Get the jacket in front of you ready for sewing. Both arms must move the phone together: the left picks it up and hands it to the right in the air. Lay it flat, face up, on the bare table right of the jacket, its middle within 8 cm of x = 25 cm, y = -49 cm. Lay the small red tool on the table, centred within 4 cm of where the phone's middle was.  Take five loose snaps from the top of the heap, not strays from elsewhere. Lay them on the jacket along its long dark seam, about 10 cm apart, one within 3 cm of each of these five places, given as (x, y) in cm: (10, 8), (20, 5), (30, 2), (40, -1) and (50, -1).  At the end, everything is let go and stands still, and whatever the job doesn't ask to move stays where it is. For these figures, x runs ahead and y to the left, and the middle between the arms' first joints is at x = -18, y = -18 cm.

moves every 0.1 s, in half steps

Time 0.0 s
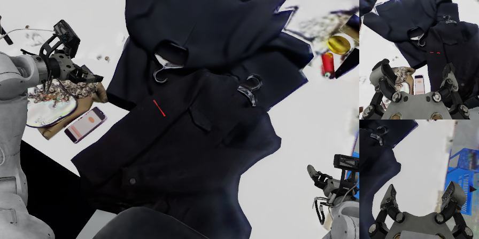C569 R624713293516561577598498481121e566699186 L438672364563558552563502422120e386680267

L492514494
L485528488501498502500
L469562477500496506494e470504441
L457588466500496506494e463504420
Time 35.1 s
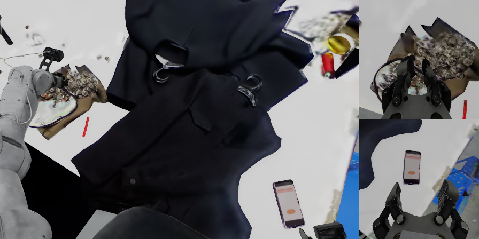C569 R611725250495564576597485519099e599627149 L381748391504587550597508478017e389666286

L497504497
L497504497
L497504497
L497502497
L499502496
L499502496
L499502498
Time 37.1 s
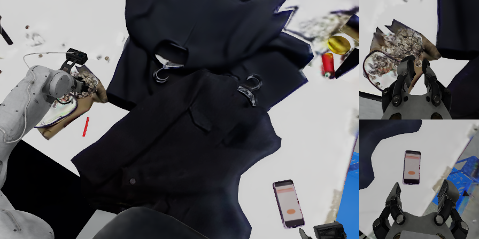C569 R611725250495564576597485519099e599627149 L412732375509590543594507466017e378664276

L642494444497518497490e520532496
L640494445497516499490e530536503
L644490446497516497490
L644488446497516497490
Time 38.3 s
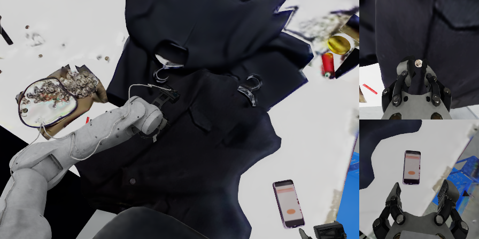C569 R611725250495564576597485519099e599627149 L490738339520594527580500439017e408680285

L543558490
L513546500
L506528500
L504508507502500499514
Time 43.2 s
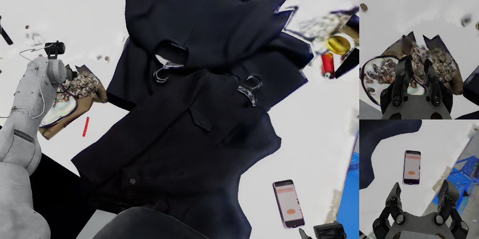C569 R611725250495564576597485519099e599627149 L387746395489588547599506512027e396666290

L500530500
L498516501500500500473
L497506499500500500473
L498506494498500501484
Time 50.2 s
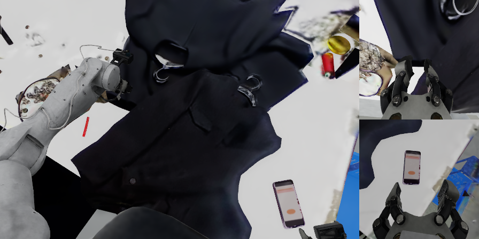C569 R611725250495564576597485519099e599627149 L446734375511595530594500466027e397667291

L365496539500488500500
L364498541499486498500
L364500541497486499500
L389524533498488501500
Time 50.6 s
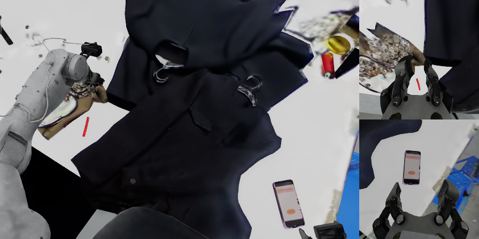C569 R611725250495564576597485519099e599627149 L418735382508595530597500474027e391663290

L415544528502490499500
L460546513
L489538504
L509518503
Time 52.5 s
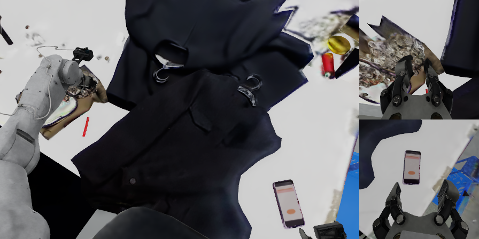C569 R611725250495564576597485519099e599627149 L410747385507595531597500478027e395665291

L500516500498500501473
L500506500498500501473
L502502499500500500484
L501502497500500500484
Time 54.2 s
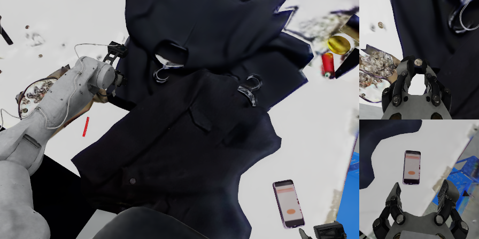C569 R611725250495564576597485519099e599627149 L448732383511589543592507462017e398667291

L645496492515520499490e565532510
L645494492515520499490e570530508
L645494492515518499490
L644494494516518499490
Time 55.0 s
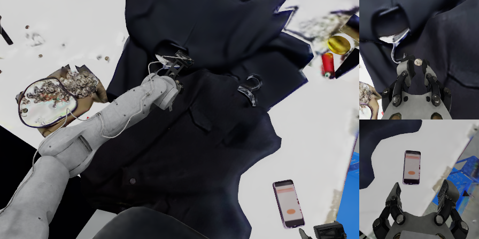C569 R611725250495564576597485519099e599627149 L504732380523579558580519442017e429674294

L624520492513516500490
L610542495513514500490
L562560496507506502490
L530562496
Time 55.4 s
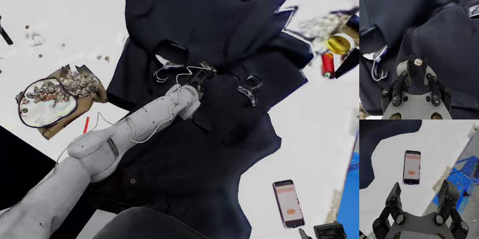C569 R611725250495564576597485519099e599627149 L522741379528574561575523438017e446673292

L505544503
L502526499
L503508501502502499514
L502504499500502500511
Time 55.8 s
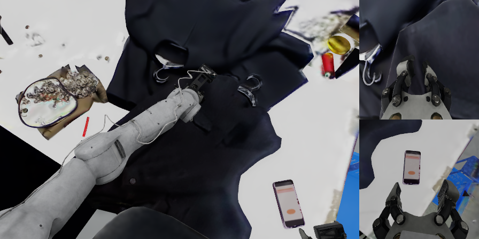C569 R611725250495564576597485519099e599627149 L523746379528574561575523438022e450673290

L500502500500500500509
hold
hold
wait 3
L500482500
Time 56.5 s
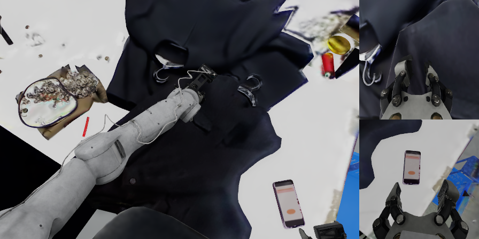C569 R611725250495564576597485519099e599627149 L523745379528574561575523438026e449673291

L500464500
L485422499
L471392495
L439390489
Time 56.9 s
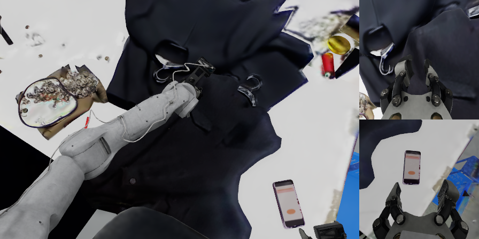C569 R611725250495564576597485519099e599627149 L518731378527575560575523438027e437673293

L417402479
L411424479
L422436480
L447456486
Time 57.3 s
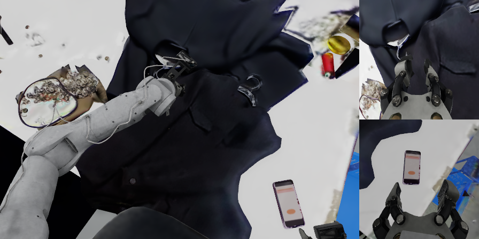C569 R611725250495564576597485519099e599627149 L501717373527575560575523438027e418672294

L466472492
L486484496
L494492502
L501494502
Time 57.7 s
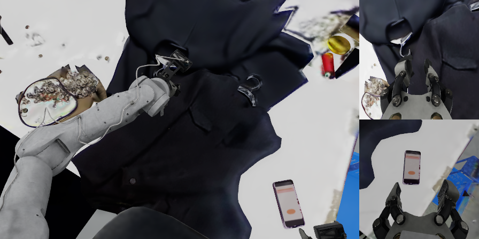C569 R611725250495564576597485519099e599627149 L498715372528575561575523438027e413672294

L499494503
L499494503
L499494503
L501496502
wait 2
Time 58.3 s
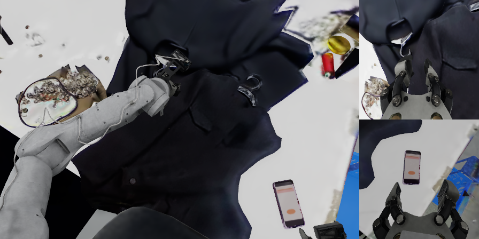C569 R611725250495564576597485519099e599627149 L498715372528574561575523438027e413672294

hold
hold
hold
hold
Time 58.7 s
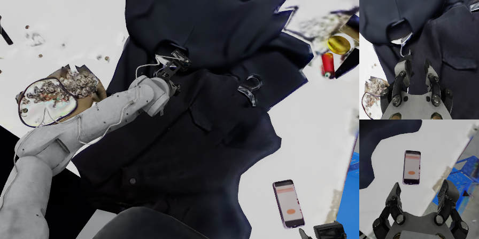C569 R611725250495564576597485519099e599627149 L498715373528574561575523438027e413672294

hold
hold
hold
hold
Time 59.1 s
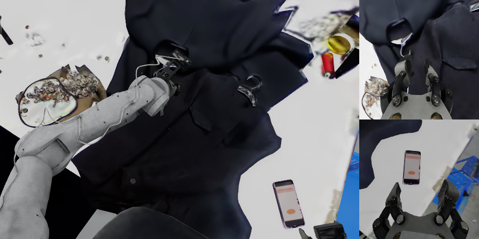C569 R611725250495564576597485519099e599627149 L498715373528574561575523438027e413672294

done
